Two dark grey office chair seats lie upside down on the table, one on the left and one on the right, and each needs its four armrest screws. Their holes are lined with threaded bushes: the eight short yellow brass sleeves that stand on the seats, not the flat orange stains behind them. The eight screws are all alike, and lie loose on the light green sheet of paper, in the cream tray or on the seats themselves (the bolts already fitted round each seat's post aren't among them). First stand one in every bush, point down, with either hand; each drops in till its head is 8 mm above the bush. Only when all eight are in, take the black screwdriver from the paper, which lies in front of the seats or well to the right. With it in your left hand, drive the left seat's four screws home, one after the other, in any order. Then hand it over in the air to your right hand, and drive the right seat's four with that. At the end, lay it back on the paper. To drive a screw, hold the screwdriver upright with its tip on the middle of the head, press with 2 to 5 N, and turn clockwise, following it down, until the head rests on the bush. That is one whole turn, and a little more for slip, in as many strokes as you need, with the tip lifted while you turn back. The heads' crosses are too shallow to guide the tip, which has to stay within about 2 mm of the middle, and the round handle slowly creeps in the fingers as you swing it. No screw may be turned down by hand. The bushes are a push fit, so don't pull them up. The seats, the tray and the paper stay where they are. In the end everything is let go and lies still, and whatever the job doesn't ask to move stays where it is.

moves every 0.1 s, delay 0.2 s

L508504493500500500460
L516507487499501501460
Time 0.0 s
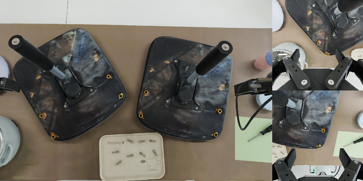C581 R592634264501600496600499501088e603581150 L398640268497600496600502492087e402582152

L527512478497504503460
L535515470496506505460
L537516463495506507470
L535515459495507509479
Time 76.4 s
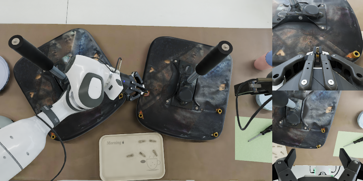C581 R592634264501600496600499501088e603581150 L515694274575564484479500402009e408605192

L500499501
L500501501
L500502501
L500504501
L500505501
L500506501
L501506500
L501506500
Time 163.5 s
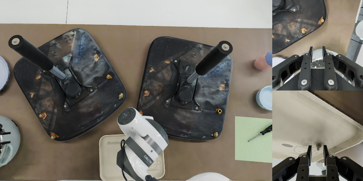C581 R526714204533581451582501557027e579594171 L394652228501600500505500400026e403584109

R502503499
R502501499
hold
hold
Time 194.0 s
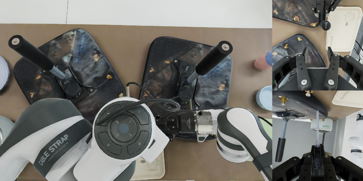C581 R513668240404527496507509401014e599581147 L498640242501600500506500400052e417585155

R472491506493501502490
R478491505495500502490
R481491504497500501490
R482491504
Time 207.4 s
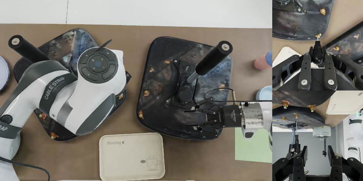C581 R548659244409542495505499400045e604580140 L485660269498600502567500574026e418590169

L506503499498424499490
L506503499498424498490
L506503499498447498490
L506504499497469498490
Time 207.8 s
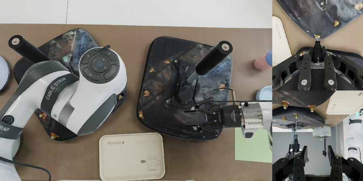C581 R548659244409542495505499400045e604580140 L485661270498600502495498600026e419590168

L507504498497486499490
L507504499498493499490
L507504498498496499490
L508504498498497499490
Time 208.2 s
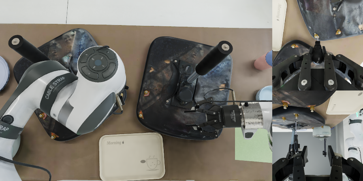C581 R548659244409542495505499400045e604580140 L485661270499600502462498592026e420590168

L507504498498498499490
L507504498498498499490
L506504499
L505504500
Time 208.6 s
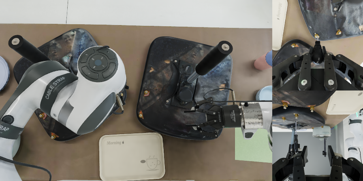C581 R548659244409542495505499400045e604580140 L485661270499600501460499592026e420590168

L503503501
L502502502
hold
hold
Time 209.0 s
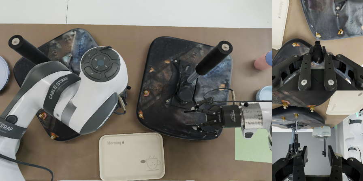C581 R548659244409542495505499400045e604580140 L487662269500600500459500591026e421590169

hold
L499498498
L499499498
L499499498
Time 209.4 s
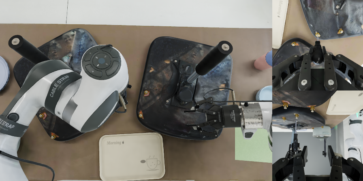C581 R548659244410542495505499400045e604580140 L487662270500600500459500591026e421591169

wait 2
L499501499
L499502499
L499502499
L499502499
L499503499
L499503499
L499503499
L499504499
L499504499
L499503500
L500502500
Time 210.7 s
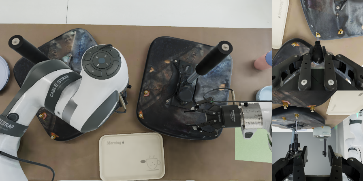C581 R548659244409542495505499400045e604580140 L487662270499600499459500591026e421591169

hold
L500501502
hold
hold
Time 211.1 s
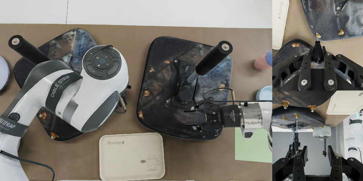C581 R548659244409542495505499400045e604580140 L487663270499600499459500591026e421591169

hold
L499500500
hold
hold
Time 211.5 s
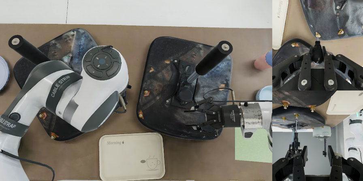C581 R547659244409542495505499400045e604580140 L487664270499600500459500591026e421591169

L500501499
hold
hold
hold
L500500499
hold
L500501499
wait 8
L499495499
L499491500
L499490500
L499491500
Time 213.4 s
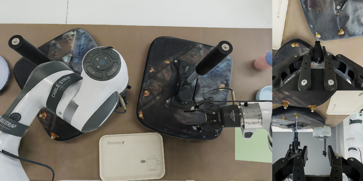C581 R547659244409542495505499400045e604580140 L487664270500600500459500591026e421591169

L500495499
L500498499
hold
L500501499
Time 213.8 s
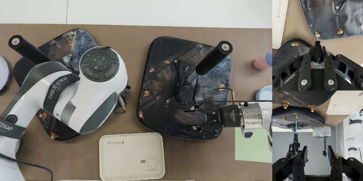C581 R547659244409542495505499400045e604580140 L487662270500600501459499591026e420590168

hold
hold
L500501500
L500501500
L500502500
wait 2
L500502501
L501502501
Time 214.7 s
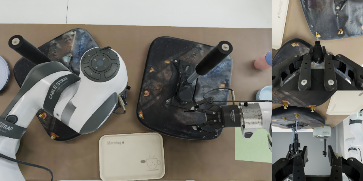C581 R547659244409542495505499400045e604580140 L486662270500600500459500591026e420590168

L501503501
L501503502
L501503502
L501503502
L501502502
L501502502
L501502502
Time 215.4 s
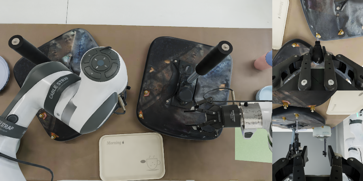C581 R547659244409542495505499400045e604580140 L486663269499600500459500591026e420590169

L501501502
L501500502
L501500502
L501500502
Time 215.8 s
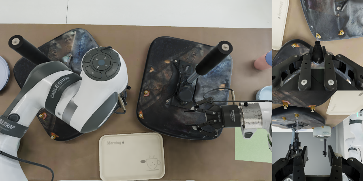C581 R547659244409542495505499400045e604580140 L486664269499600499459500591026e421591169

L501500502
L501500502e505501498
L501501502e505501498
L502501502
L503501501
L503501500
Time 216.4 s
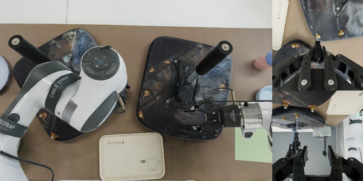C581 R548659244409542495505499400045e604580140 L486664270499600499459500591026e421591169

hold
hold
hold
hold
